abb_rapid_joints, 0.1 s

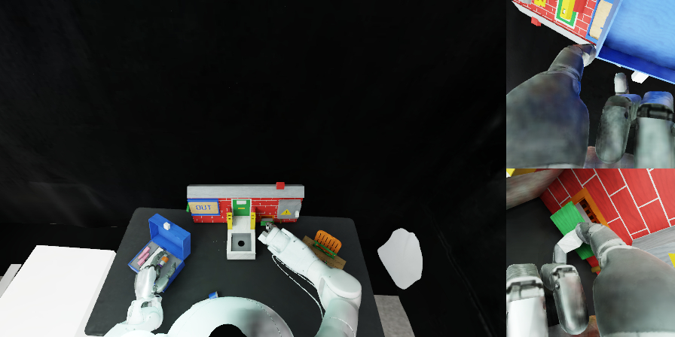R joints 68 -27 5 64 42 -51 -3, 617 -127 48, 80 51 -31, 26 16 95, 22, tips -50 -76 198, -47 -106 197, -26 -72 102, -8 -80 92, 10 -88 83. L joints -22 -54 75 111 -107 -58 -7, 381 287 158, 82 -45 -35, 57 72 40, 36, tips -47 75 194, -46 121 194, -23 77 100, -6 82 91, 13 89 80. Camera -47 -36 1183, 68 -1 -73, 2 -100 3
T_ROB_R: MoveAbsJ [68.1,-27.2,5.2,63.9,42.5,-51.4,-2.9], vmax, fine, tool0;
T_ROB_R: g_MoveTo 21.6;
T_ROB_R: Set_thumb [-50.2,-76.2,197.5];
T_ROB_R: Set_index [-47.5,-105.9,196.7];
T_ROB_R: Set_middle [-26.1,-71.9,102.4];
T_ROB_R: Set_ring [-8.2,-79.8,91.7];
T_ROB_R: Set_little [9.7,-87.6,83.0];
T_ROB_L: MoveAbsJ [-21.9,-54.1,75.4,111.3,-106.8,-58.2,-7.0], vmax, fine, tool0;
T_ROB_L: g_MoveTo 36.4;
T_ROB_L: Set_thumb [-46.7,74.8,194.1];
T_ROB_L: Set_index [-46.2,121.0,194.1];
T_ROB_L: Set_middle [-23.0,77.1,99.9];
T_ROB_L: Set_ring [-5.7,82.4,90.6];
T_ROB_L: Set_little [13.3,88.8,80.0];

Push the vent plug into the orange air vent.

T_ROB_R: MoveAbsJ [68.0,-27.2,5.5,63.9,42.2,-51.4,-3.1], vmax, fine, tool0;
T_ROB_R: g_MoveTo 8.2;
T_ROB_R: Set_thumb [-50.2,-76.1,197.6];
T_ROB_R: Set_index [-47.5,-106.0,196.7];
T_ROB_L: MoveAbsJ [-28.5,-54.4,83.7,111.2,-92.0,-54.7,-5.1], vmax, fine, tool0;
T_ROB_L: g_MoveTo 36.2;
T_ROB_L: Set_ring [-5.7,82.4,90.5];
